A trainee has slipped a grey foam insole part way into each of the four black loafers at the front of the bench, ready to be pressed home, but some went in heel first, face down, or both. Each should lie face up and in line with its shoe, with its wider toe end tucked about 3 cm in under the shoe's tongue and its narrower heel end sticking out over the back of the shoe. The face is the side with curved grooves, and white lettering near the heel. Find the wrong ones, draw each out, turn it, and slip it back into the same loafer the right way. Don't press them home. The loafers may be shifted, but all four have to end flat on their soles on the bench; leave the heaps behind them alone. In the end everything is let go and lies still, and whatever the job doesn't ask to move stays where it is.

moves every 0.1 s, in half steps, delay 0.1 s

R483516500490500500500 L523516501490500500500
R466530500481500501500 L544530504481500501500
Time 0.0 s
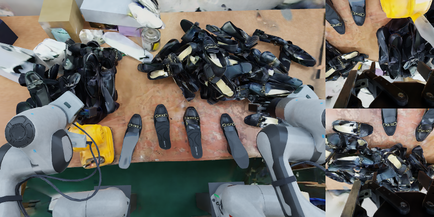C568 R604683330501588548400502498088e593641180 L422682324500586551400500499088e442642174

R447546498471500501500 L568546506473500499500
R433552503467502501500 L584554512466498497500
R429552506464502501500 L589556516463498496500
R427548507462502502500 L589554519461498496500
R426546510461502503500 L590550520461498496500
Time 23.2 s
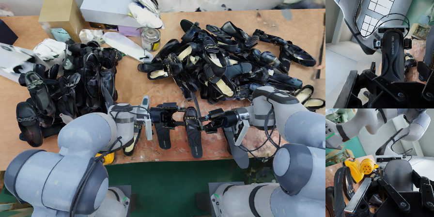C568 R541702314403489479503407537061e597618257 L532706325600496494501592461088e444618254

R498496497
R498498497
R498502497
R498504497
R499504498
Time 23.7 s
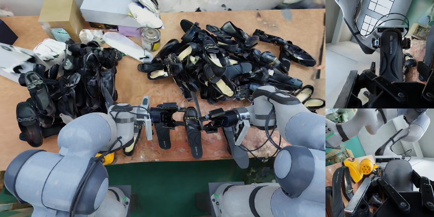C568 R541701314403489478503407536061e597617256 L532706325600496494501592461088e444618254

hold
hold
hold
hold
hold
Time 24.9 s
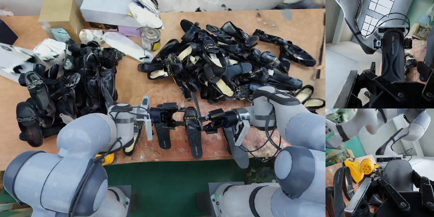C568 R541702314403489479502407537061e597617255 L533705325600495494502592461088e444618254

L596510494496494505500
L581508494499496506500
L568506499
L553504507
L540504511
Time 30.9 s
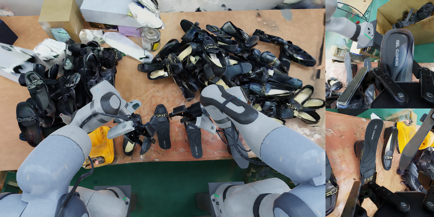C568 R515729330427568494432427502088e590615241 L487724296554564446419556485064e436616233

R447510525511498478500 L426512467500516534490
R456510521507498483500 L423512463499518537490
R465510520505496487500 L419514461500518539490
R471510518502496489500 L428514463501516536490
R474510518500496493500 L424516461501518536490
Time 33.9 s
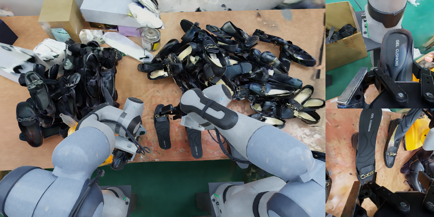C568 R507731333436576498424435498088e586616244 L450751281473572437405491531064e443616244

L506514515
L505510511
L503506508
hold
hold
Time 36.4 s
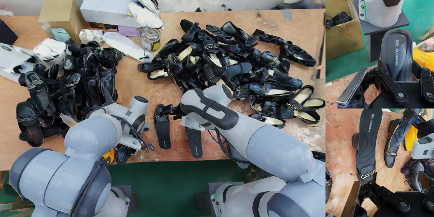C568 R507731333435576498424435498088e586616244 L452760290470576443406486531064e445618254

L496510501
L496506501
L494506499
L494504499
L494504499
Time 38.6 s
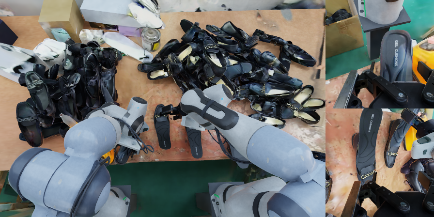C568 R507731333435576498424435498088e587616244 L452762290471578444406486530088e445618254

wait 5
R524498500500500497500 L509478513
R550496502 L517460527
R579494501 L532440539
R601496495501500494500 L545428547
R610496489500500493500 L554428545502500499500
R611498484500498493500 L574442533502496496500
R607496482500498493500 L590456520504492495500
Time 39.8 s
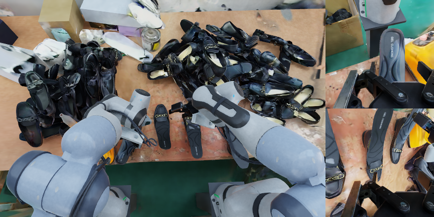C568 R520729336436577499423436498088e589616241 L455753297470578446406485530088e445618252

R607498482500498493500 L600464511504492495500
R579500484500500493500 L580476503500494497500
R579500484500500493500 L583478500499492496500
R583502483500498493500 L592482499501490494500
R596502484500498493500 L606482502503490493500
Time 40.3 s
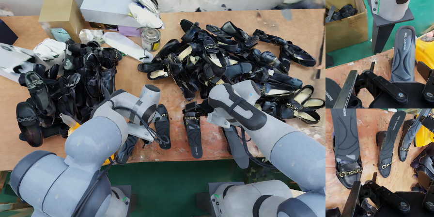C568 R536728336438579499421438498088e592616236 L469748300472581448405485527088e447617251

R579502487 L588486500501492494500
R581500487 L592488499501492494500
R583500486500498493500 L598490500501490494500
R595500485500498493500 L609490502501488494500
R574500487501500494500 L590494503499492496500
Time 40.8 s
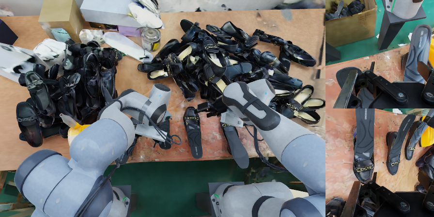C568 R551728336440580498420440498088e594616233 L482745300477584451404486522088e448618250

R577498488501500494500 L596496504499492496500
R582498489500498493500 L603498504498490494500
R592498489500498493500 L616500505498488494500
R573498493501498494500 L597504506497492495500
R575496496501500494500 L601506508498492494500
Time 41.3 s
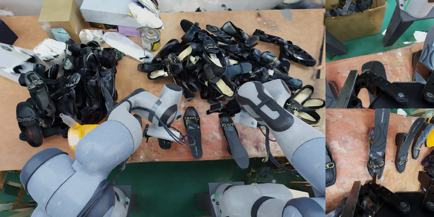C568 R566727335442581499419442498088e595616231 L496741300480586454403487518088e450618250

R581494497500498493500 L608506508497490492500
R594494498499498491500 L619506507499488491500
R575494499498498494500 L599508506498492494500
R579496501498500494500 L604510506498492494500
R584498502498498494500 L609512507500490493500
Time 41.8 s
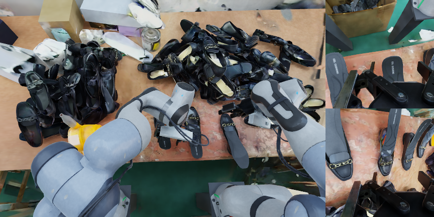C568 R581726334443582500418443498088e596616230 L511739301483588456402488514088e454619253

R597500503497498492500 L622512507499488491500
R578502504497498492500 L603512504497490492500
R582506506497498492500 L606514504497492492500
R587510505494498492500 L611518505497490492500
R599512506494496492500 L623518505500488493500
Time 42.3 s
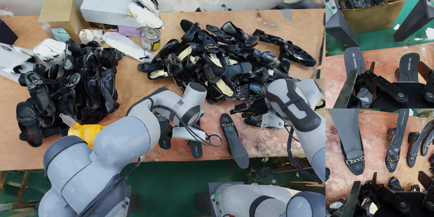C568 R593723334445583501417445497088e597616230 L524739302486590459401490510088e457621257

R582514509493498493500 L603518504497490492500
R587516510493498493500 L606522502497492492500
R593516511491496491500 L610524504497490492500
R605516510493496490500 L621526506500490493500
R586516511494496492500 L602524502498492494500
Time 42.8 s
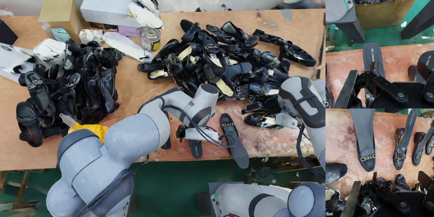C568 R607722334446584502416446497088e598616233 L538740303490592462400492505088e461623261

R589516509493498493500 L604528503498492494500
R593516508491496491500 L607532506498492494500
R605514507491496491500 L618536508501490494500
R588516507491496491500 L598532507499492496500
R586516508491498491500 L601536508502492496500
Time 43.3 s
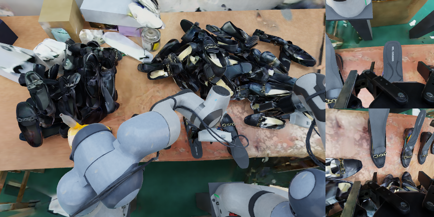C568 R622722334448585502415448497088e600616239 L553742302495593464400495501088e467627265

R585518507491496491500 L603536508502492496500
R592516506491496491500 L615538510504492495500
R577516505491496491500 L593534508502494496500
R567518505491498491500 L599536509502494496500
R555518505493496493500 L603538511502492496500
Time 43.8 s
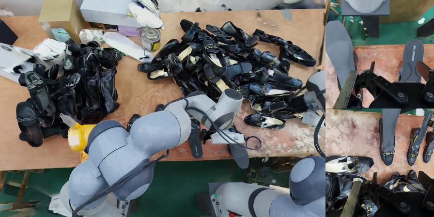C568 R634721335449586503414450497088e602616244 L568744303499594467400497497088e474632270

R552518505491496494500 L613538511502492496500
R544518504491496494500 L595536510500494497500
R534518503491498494500 L597540510502492496500
R527518503491498494500 L601542512502492496500
R519518503491498494500 L605542514505490497500
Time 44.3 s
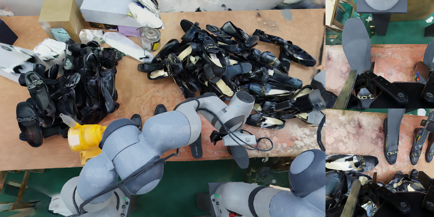C568 R639721335450587502413450497088e603617248 L582747303502595469400500493088e481639273

R518518502492498496500 L592538514503492498500
R518518502492498496500 L586538511503494498500
R517516503494498495500 L577538512502494499500
R512512504495498496500 L568536514502494499500
R507506503 L560534512502494499500
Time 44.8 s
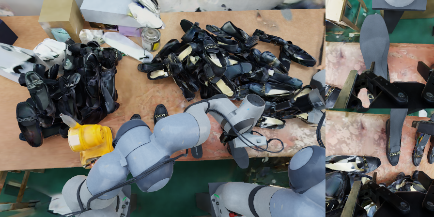C568 R641723335451587500413452497088e603617250 L594749303504596473401502490088e488646274

L551532511
R497498500 L545530508
R494496499 L535528508
R494496499 L532528507498496501500
R496496498 L531528505
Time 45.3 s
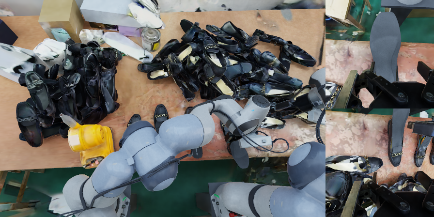C568 R642724336452588498412452498088e604617252 L601751304506596474401504488088e492650275

R496496498 L531528505500496503500
R496496498 L529528504
R496496498 L524528503
R496496498 L517526503
R496496498 L512526504
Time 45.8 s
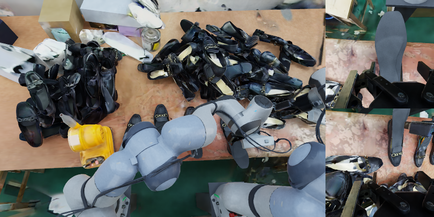C568 R642724336452588498412452498088e604617252 L604751304507596475401504488088e494653275

R496496498 L511524505
R496496498 L511522505
R496498498 L512514504
R496498498 L508506501
R498500497 L504496502
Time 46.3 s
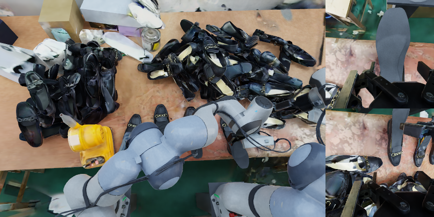C568 R642723336452588499412452497088e603617251 L605755305506596474401502487088e496656276

R498502497 L500492500
R498504497 L496492501
R498504497 L494494499
L493496497
L493498497
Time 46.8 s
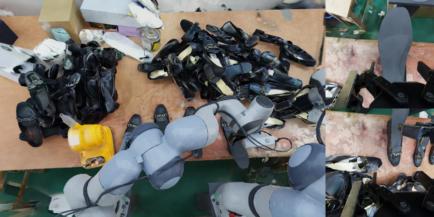C568 R641723335452588498412452497088e603617251 L606755305506596474401503487088e496657276

L493498497
L493498497
L493498497
L493498497
L493498497
L494496499
L494496499
L497498500
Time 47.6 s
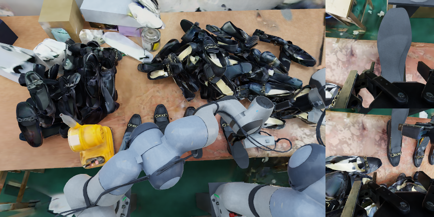C568 R641723335452588498412452497088e603617251 L606755305506596474401502487088e496657276

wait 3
L504502502
L504500502
L504500502
L505522497
L507544493500496500500
L510570486500496503500
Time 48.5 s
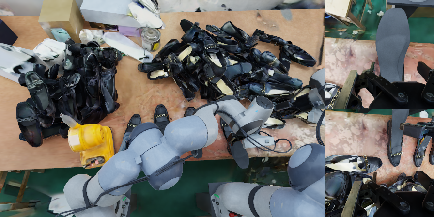C568 R641723335452588499412452497088e603617251 L605755305505596474401502487088e496656275

L513588484
L516584484
L521574488
L520550493
L516530499
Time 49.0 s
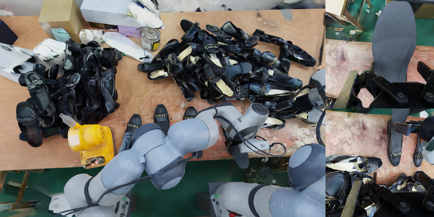C568 R641723335452588499412452497088e603617251 L604767301504596473401500485088e498660276

L516518501
L515512504
L515512504
L515512504
L514512502
L514512502
L513510501502498499460
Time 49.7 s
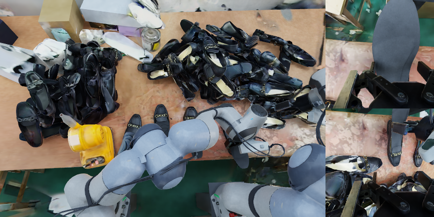C568 R641723335452588499412452497088e603617251 L605768301504596474401500485088e499661276

L511510502500498500460
L508506501500500500460
L504504502500500500460
L503504500500500500460
L503504500500500500460
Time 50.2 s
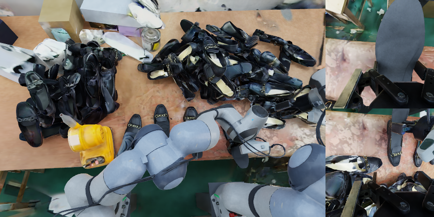C568 R641723335452588499412452497088e603617251 L606769302505597474401501484078e499662276

L502504499
hold
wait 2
L500500493496500501490
L500498490493500500490
L501494477493500500490
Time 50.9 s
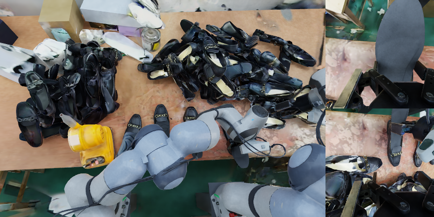C568 R641723335452588499412452497088e603617251 L607769302505597475401501484078e500662276

L504490463490500500490
L506486449490500500490
L507482437489500498490
L506476428487500499490
L505472426487500499490
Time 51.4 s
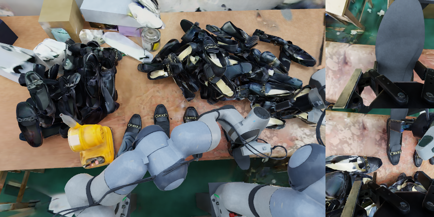C568 R641723335452588499412452497088e603617251 L608769299505596474401501485078e500662275

L499460432490500500490
L495450437490498500490
L490424454492498499490
L483398468493498500490
L475382493493498500490
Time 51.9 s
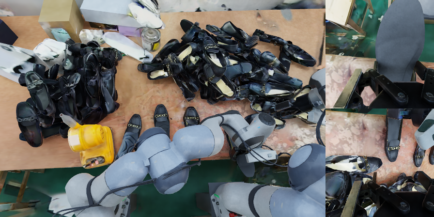C568 R641723335452588499412452497088e603617251 L612766290505596472401501485078e501662273

L469374507494498502490
L470396509494498502490
L472420505493498500490
L475446496493500500490
L478462489491500501490
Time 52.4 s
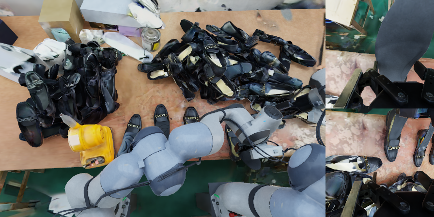C568 R641723335452588499412452497088e603617251 L611753293506596473401501485078e499656272

L478468486491500501490
L478468486491500501490
L479468488493500500490
L479468488493500500490
L480470489493500500490
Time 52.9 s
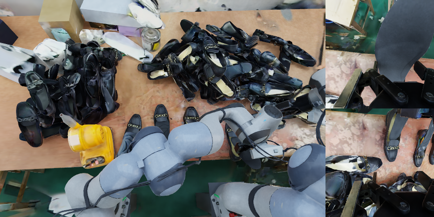C568 R641723335452588499412452497088e603617251 L610752293505596471401501484078e498656272

L482478491
L484490491
L490500492
L494506495
L500506497
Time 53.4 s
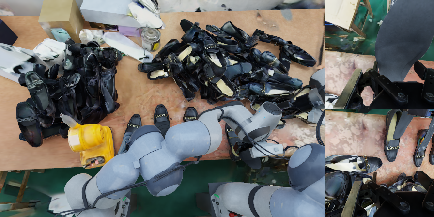C568 R641723335452588499412452497088e603617251 L608748292505595469401500484077e496653272

L506504501
L508502504
L509500506
L508500504
L508502504
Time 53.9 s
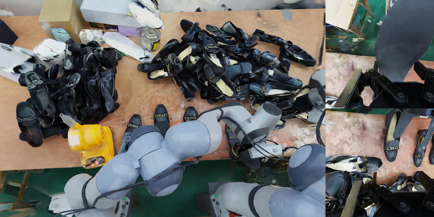C568 R641723335452588499412452497088e603617251 L607749291505595469401500485077e496652272

L506502501
L506502501
L503502500
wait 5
L498484504496492498490
L492466506491486497490
L482438513484474494490
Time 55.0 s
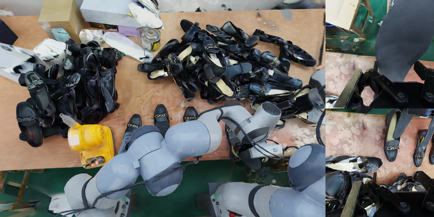C568 R641723335452588499412452497088e603617251 L608748291506594468401501483077e495652272

L470414516479466495490
L466424514483470497490
L453422513483466500490
L446422506480462499490
L451440500484468501490
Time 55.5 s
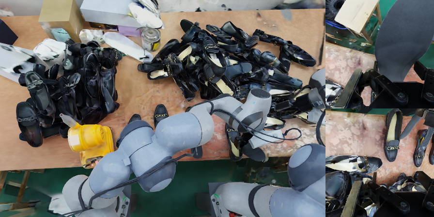C568 R641723335452588499412452497088e603617251 L607736296519589458406504467077e489647274

R490506492498500494460 L442440508483466500490
R481514484498500490460 L436440513480460499490
R464524469497498482460 L426440520474454498490
R449526458497498478460 L415442528473452497490
R436528447497498475460 L407448531472450498490
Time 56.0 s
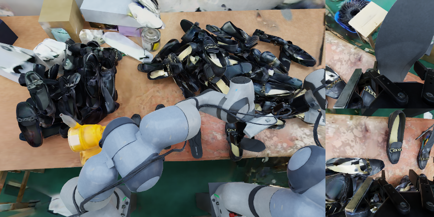C568 R640726334457590496410457498051e602617249 L600724300533580450415502447077e479638274

R428526443499498474460 L404452530472450498490
R427526441501498473469 L403456529472452498490
R426528439501498473484 L405458528473452497490
R429530440499498471494 L405458528473452497490
R430532439499498471500 L406458529473454497490
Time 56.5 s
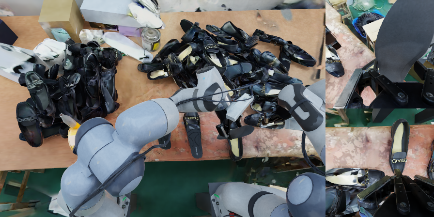C568 R629733325475596491403474499000e598616235 L586715309553567448435492424077e466629270

R433532442499498471500 L406458529473454497490
R434534441501498473500 L406456529473454497490
R441538446502498474500 L405454528471454496490
R445544448501498477500 L405452525469454495490
R451554458502498482500 L404450523467456494490
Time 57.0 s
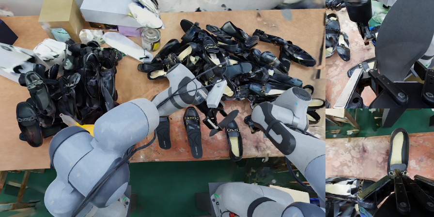C568 R617740316493599488400492498000e593617224 L572708319571555456459482411077e456623263

R455562468501498487500 L404448520465456495490
R461566479501498492500 L409446520465456495490
R468562488 L417448514468460496490
R475552496 L433456505473468497490
R483542500 L443460498476474497490
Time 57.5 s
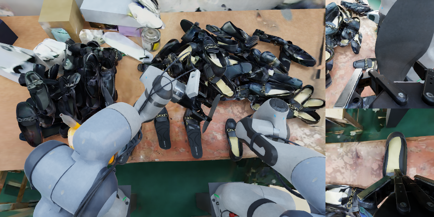C568 R609752311501599490400500498000e590617222 L556701328586543471485467407077e450619254

R487534502 L453464496478478496490
R491528504 L459466494479482498490
R491524504 L464470494481486497490
R491522504 L467472491483488497490
R492518503 L475474488486492498490
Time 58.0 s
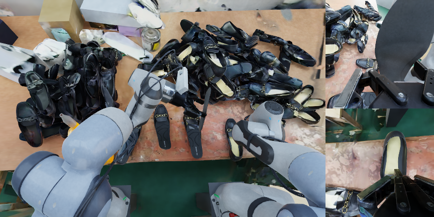C568 R608755311501599489400501498000e591617225 L550698331590539478495459409077e447617249

R492516503 L478476486486492498490
R494512502 L478474486486492498490
R494512502 L476474487486492498490
R494510502 L475474488486492498490
R494510502 L478474486489494498490
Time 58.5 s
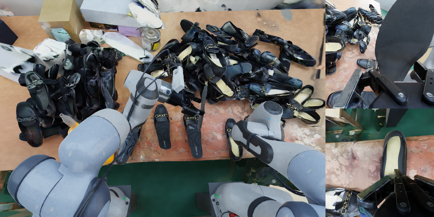C568 R608756311501599489400501497000e591616227 L548697333591537481499456410077e446617248

R494510502 L483476483491496497490
R497508502 L486478480492498499490
R500504503 L489480481492500499490
L489482481492500499490
R502498503 L490482482492500499490
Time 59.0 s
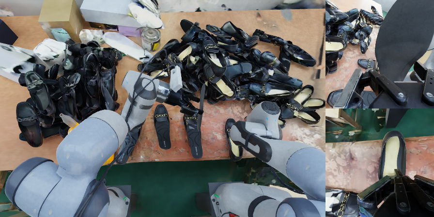C568 R607757311501599488400500497000e591616229 L547696333592536482501455411077e446617246

R503496505 L491484484493500500490
R503494505 L494490487
R502496503 L496494491
L499500496
L502504499
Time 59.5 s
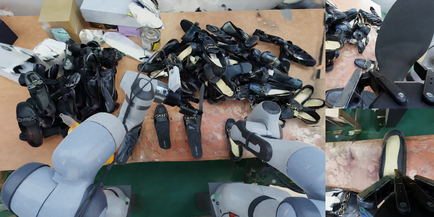C568 R607757311501599489400500497000e592616229 L546693331592535482501452412077e445616244

L503506500
L501506502
L502504503
L502504503
L502504503
L502504503
L502504503
L502504503
L502504503
L502504503
L503502505
L503502505
L502502506
L502502506
L502502506
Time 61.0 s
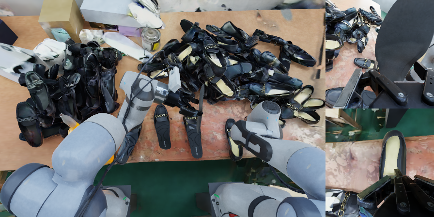C568 R607757311501599488400500497000e592616229 L545694330592536481501452412077e445616244

L502502503
hold
hold
hold
hold
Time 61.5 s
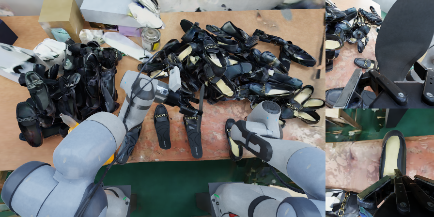C568 R607757311501599488400500497000e592616230 L546694331592535481500452412077e445616245

hold
R500514500
R500530500
R502552499
R501572502
R501578502
R502578499
R501566502
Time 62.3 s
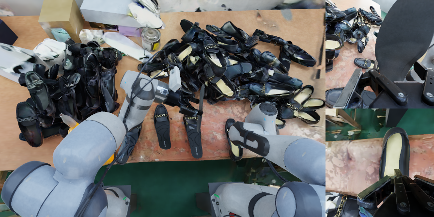C568 R607764312501599488400500497000e593616238 L546694331592535481500452412077e445616245

R499554506
R500536517
R498522528
R500512539
R498508543
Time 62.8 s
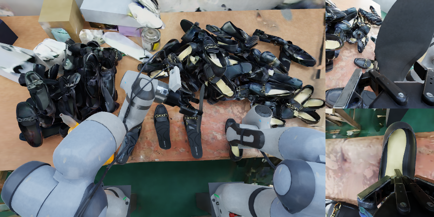C568 R607772313501599487400500496000e594616249 L546694331592535481500452412077e445616245

R496508544
R495508542
R494510543
R492508545
R491508540
